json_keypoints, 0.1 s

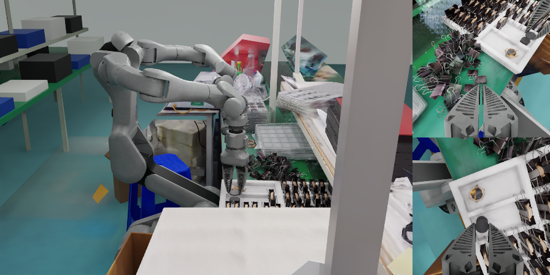R 489 -296 67, 0 0 -100, 95 -31 0, 37. L 500 2 77, 25 -27 -93, -74 -68 0, 8. Camera 527 -1768 816, -9 93 -34, 99 10 0
{"right": {"points": [488.3, -296.1, 186.9, 461.7, -287.2, 66.8, 515.9, -305.1, 67.0]}, "left": {"points": [469.5, 34.6, 188.4, 489.5, -8.0, 77.1, 510.4, 11.3, 77.1]}}

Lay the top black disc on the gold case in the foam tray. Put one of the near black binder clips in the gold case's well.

{"right": {"points": [489.0, -295.6, 189.8, 464.4, -287.3, 69.6, 514.9, -303.8, 69.9]}, "left": {"points": [469.1, 34.7, 196.5, 492.5, -5.1, 85.3, 507.2, 8.4, 85.3]}}
